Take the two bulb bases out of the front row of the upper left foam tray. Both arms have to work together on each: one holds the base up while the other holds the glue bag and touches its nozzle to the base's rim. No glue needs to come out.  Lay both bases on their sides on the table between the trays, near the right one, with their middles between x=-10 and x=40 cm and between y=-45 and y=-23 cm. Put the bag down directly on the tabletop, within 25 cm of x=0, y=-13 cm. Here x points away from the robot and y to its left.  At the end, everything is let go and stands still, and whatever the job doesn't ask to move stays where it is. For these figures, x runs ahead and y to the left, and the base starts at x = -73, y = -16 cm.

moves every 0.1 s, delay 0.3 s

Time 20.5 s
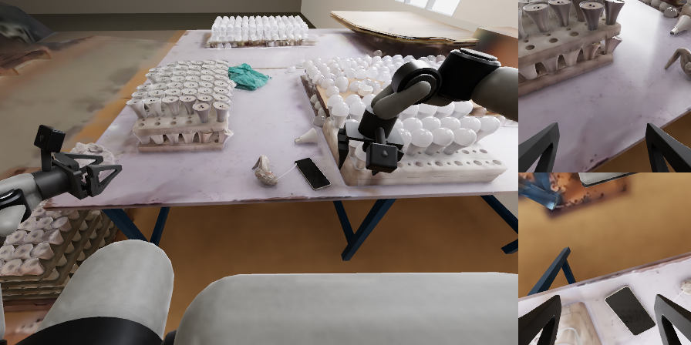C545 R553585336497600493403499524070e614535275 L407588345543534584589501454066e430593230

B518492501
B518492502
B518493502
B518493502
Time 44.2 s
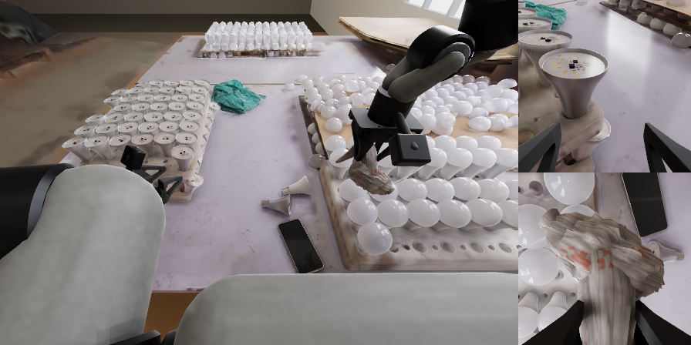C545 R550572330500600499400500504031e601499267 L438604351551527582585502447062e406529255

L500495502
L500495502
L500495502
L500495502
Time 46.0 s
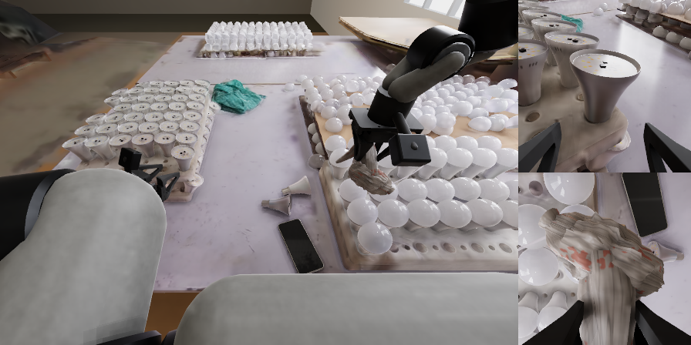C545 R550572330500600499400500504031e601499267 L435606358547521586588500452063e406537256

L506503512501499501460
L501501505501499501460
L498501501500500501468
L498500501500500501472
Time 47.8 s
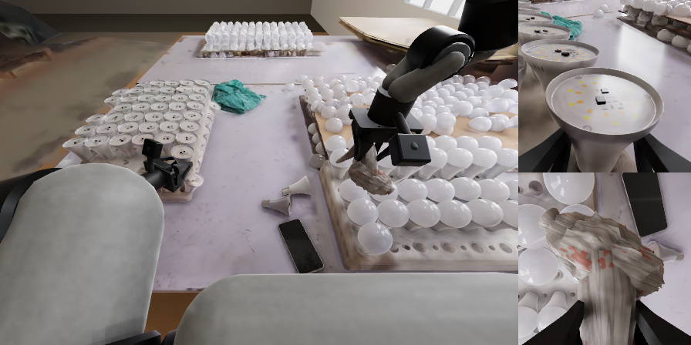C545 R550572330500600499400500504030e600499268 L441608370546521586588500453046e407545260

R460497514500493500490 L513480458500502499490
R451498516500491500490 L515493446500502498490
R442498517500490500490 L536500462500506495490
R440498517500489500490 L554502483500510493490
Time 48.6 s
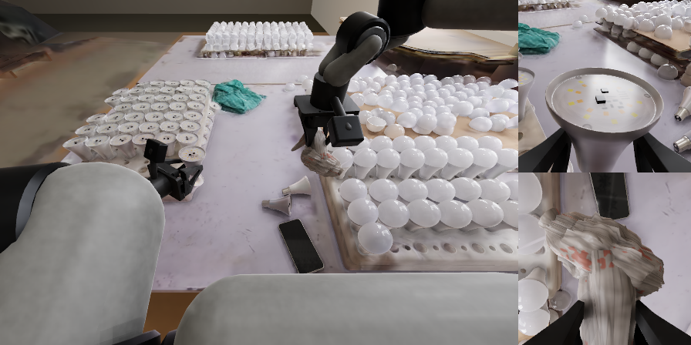C545 R524570340500600501401500488030e588501286 L458596354554516582584497446046e406534256

R461509502499497500490 L544500505500509493490
R472507501 L532499503500507494490
R487504501 L517498501501504497490
R496501502 L508499499
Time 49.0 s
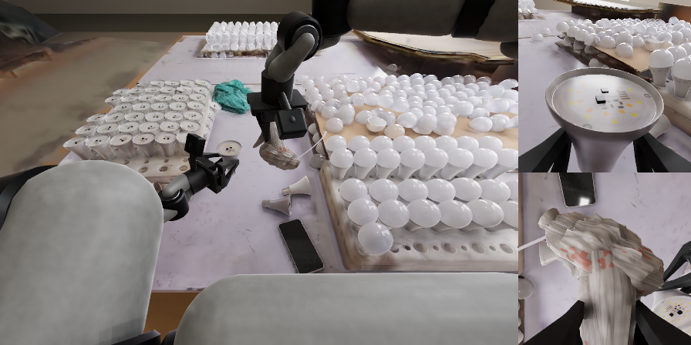C545 R501572343499600499402499478030e574506299 L483595359568507573573488433046e408550261

L504499497
L503499497
L503499498
L503499498
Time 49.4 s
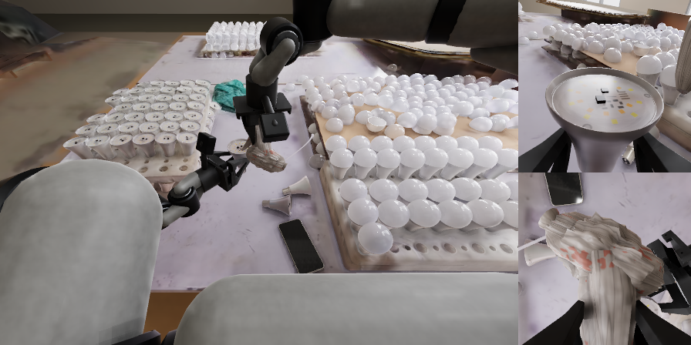C545 R498572343499600499402499478030e570507301 L487595360570505571571487431046e409554263

L503499498
L502499498
L501499498
hold
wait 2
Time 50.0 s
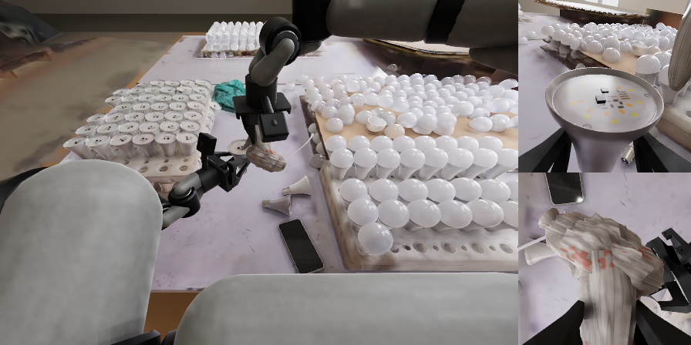C545 R498573344499600500402499478030e570507301 L487596360570505571571487431046e409555263

hold
R499502501
R499505502
R498507502
R498505502
R498505500
R499506499e496496499
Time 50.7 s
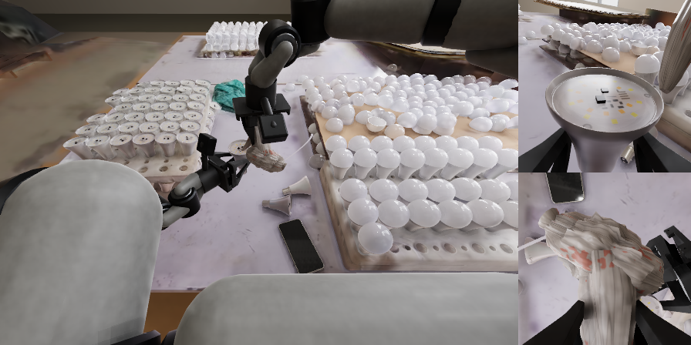C545 R498574345500600500402500478030e570508301 L487596360571505571571487430046e409555263

R499504499e496495498
R500503499
R501503499
R501504499 L500498501
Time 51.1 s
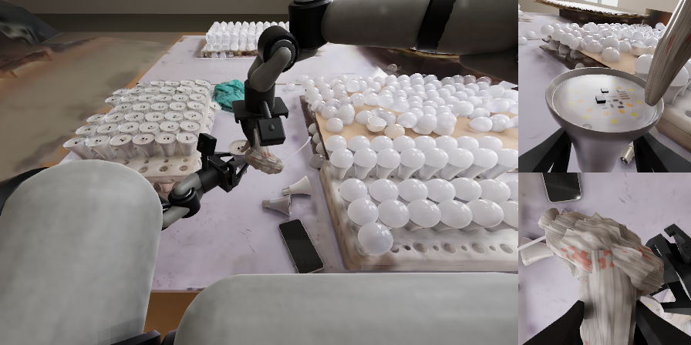C545 R497576345499600500402499479030e569509302 L487596360571505571571486431046e409555263

R500505498
R500504498
R500503498
R500503497
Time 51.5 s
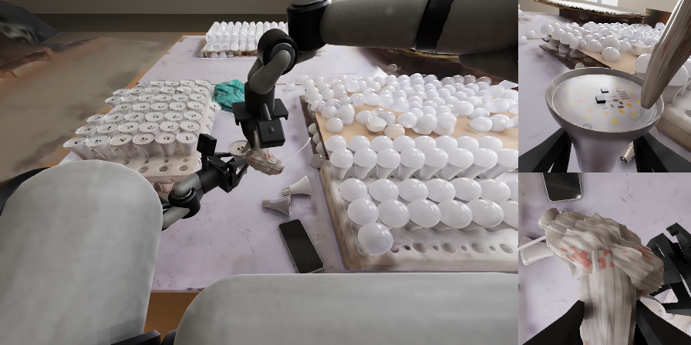C545 R497577346499600501402499479030e568508302 L487596359571505571571486431046e409555263

R501503497
R501503497
R501503497
R501502498
R501502498
R501502498
R501501499
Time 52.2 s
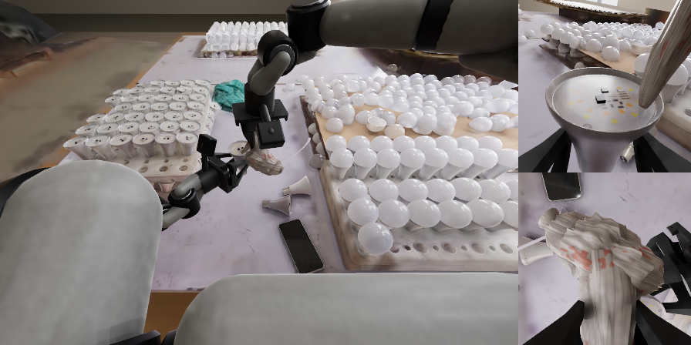C545 R497577345499600501402499479030e568508302 L487596359571506571571486431046e409555263

R500500500 L501498500
L501498500
L500498500
L500498500
R500500496 L501498500
R501500493 L501498500
R512492493 L501498500
R521483496 L500497501
R522488484 L504499507499502505490
R516499467503501501490 L509502512498505509490
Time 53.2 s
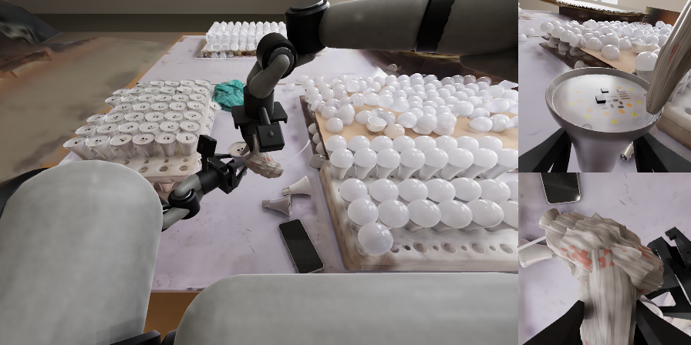C545 R498578342500600499403500477030e570507300 L487596359571505571571486430046e409555263

R507516452 L515499521498508516490
R503523452 L519498527497510520490
R491530465502502502490 L520499529497512522490
R480536474502502503490e498517511 L521500528498513522490
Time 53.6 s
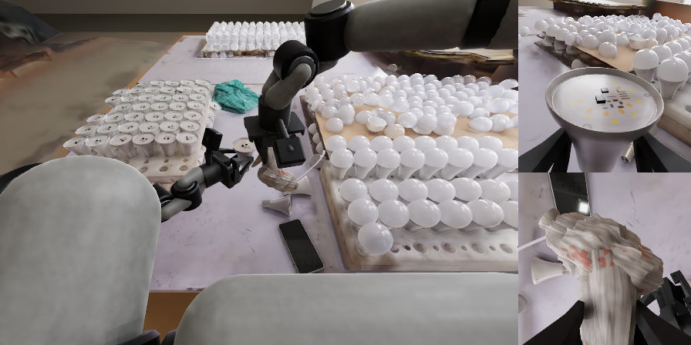C545 R504580331500600499403500477030e577504295 L490596362573512567568491427046e410554266

R467542489501502503490e485530525 L518509523497513523490
R458545493499501503490 L516514519497513523490
R455546501500501503490 L514520514496513523490
R456545503500501503490 L513525511495512523490
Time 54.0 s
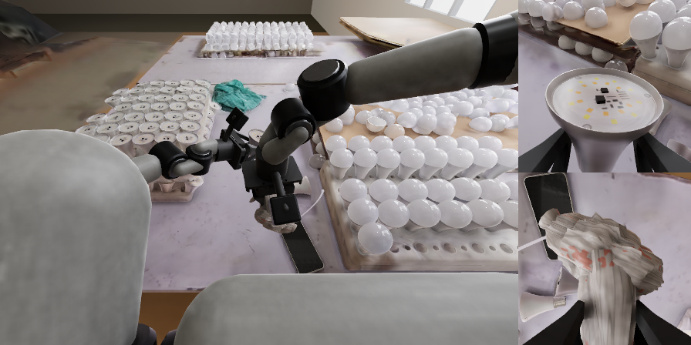C545 R501595318499600500402499480030e578508296 L497597373575539553555508417046e415553276

R462544501500501503490 L513525511496512523490
R468543501500501503490 L513524511496513523490
R479539501 L513523511496513523490
R486536503 L513523512496512524490
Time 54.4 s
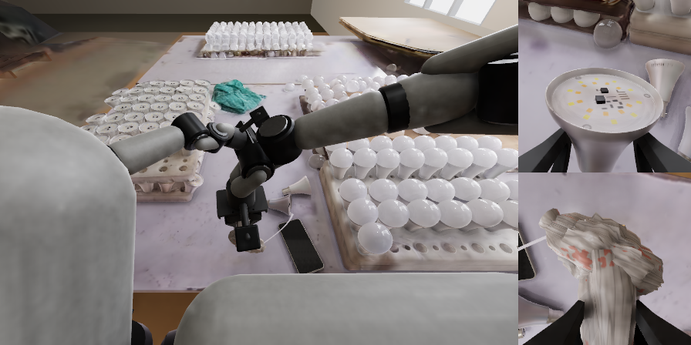C545 R486615317497600499402497482030e567523306 L502605379566565538535519408046e424551288

R492527503 L513524512496512524490
R494521503 L514525511496512523490
R495508504 L515534509496511519490
R495500504 L517542507497509516490
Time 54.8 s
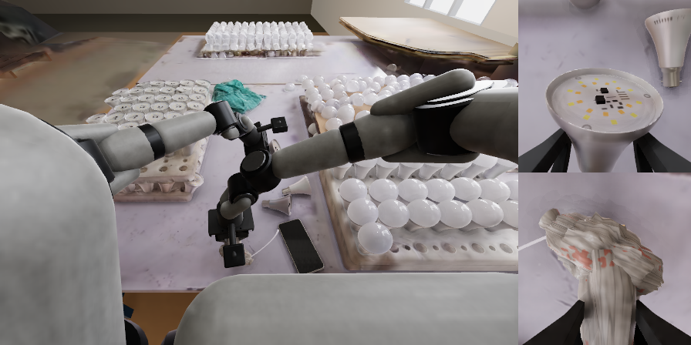C545 R480632316496600498402496482030e559535309 L505615384546585524511522403046e438548299

R496497505 L517546503497506510490
R496497505 L517547498497503505490
R496497506 L511540496497501501490
R497497506 L507531496
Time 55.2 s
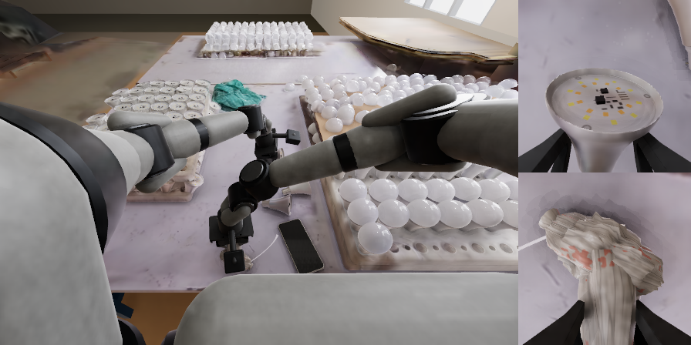C545 R479637316496600498402495482030e558539309 L510627390525595517493520402045e456549307

R499498504 L504517498
R500498504 L502508498
R500498503 L500504498
R500498502 L498504498
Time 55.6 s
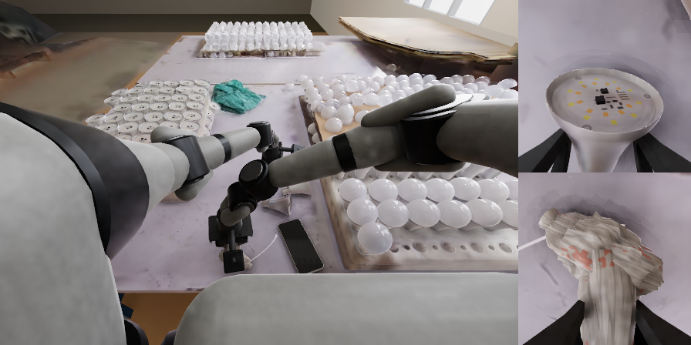C545 R479637316495600498402495482030e557539309 L514640390523596514490517402045e466554309

R500498501 L498504498
L497504498
L498504498
L498503499
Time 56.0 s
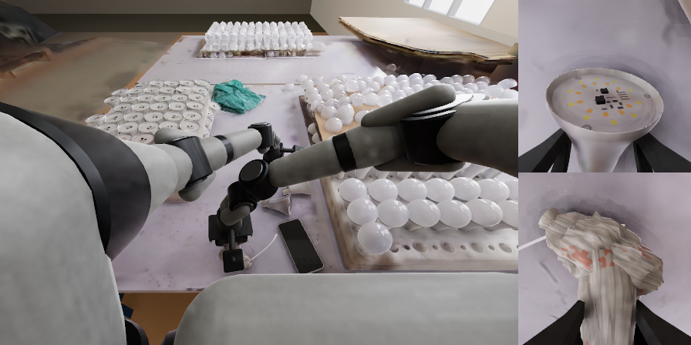C545 R479637316495600498402495482030e557539309 L515640390523596514489517402045e467555309

L498502499
hold
hold
hold
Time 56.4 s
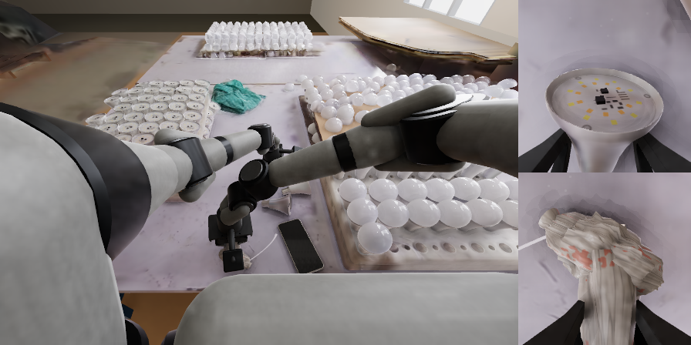C545 R479637316495600498402495482030e557539309 L514641389523596514490517402045e467555309

R500499500500500500538 L500500500500499501519
R501499501500501501538 L499500500500499501519
R500488500500501501531 L498490498500500501517
R501478500500500500511 L496481497
R504463501 L492465497
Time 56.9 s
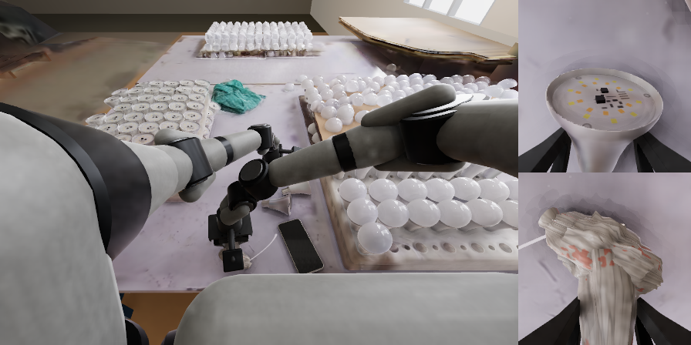C545 R479637317495600499402494483047e558538309 L514641390523596514491517402053e466555309

R509455500 L485455498
R518457497 L483455497
R525463496 L484459496
R525474495 L487469496
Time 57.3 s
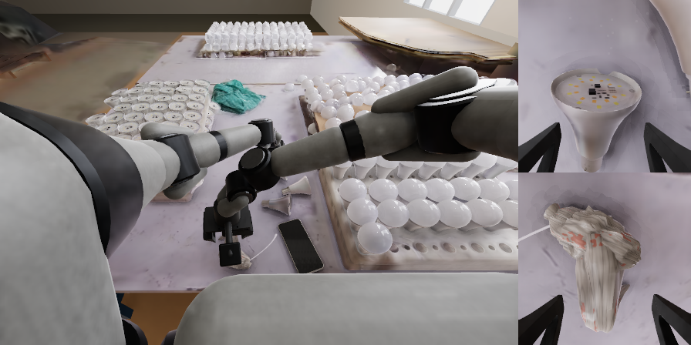C545 R478624316493600499402493483066e562531308 L513631387523596515490517402063e460551308

R520482497 L490477497
R511492498 L494488498
R505497499 L496496498
R503499498 L498499498
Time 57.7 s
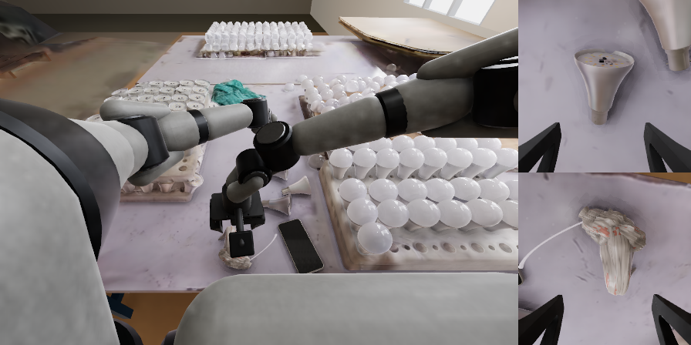C545 R485613315493600499402493483066e568522306 L510619386522596515490518402063e453544307

R503499498 L498499498
R502499498 L498499498
R502500499 L498499498
L498498499
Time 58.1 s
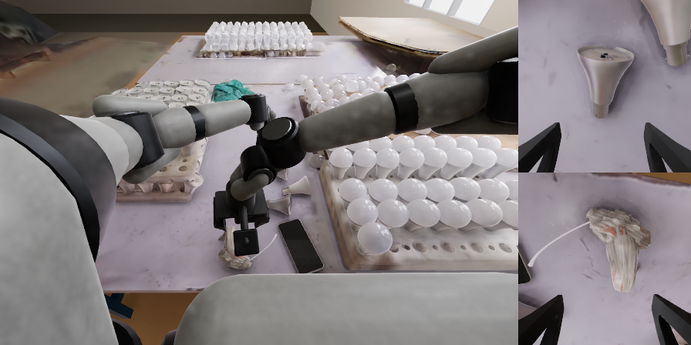C545 R487611315493600499402493484066e570520305 L509618386522596516490518402063e452542307

L498498500
hold
hold
hold
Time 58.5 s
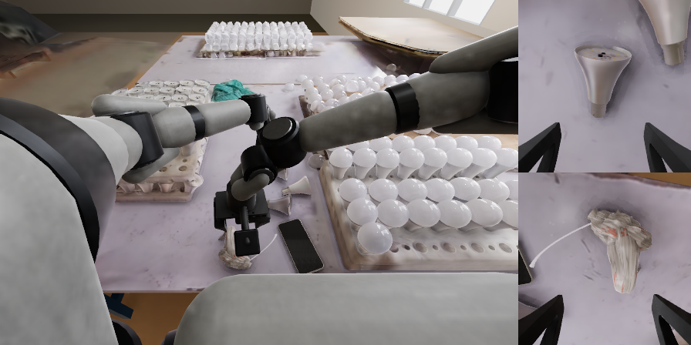C545 R487611314494600499402493483066e570520304 L509618386522596515490517402063e452542307

hold
hold
hold
hold
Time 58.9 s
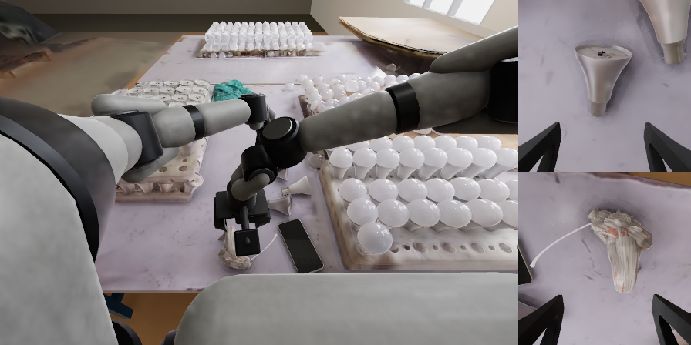C545 R487611314494600499402493483066e570520304 L509618386522597514490517402063e452542307

hold
hold
hold
hold
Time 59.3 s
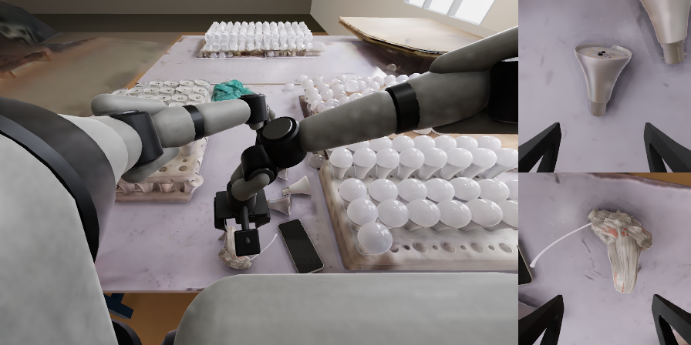C545 R487611314494600499402493483066e570520304 L509618386522597514490517402063e452542307

hold
hold
hold
hold
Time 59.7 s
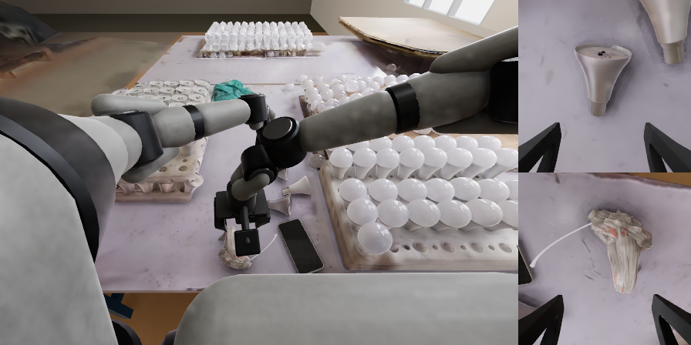C545 R487611314494600499402493483066e570520304 L509618386522597514490517402063e452542307

done
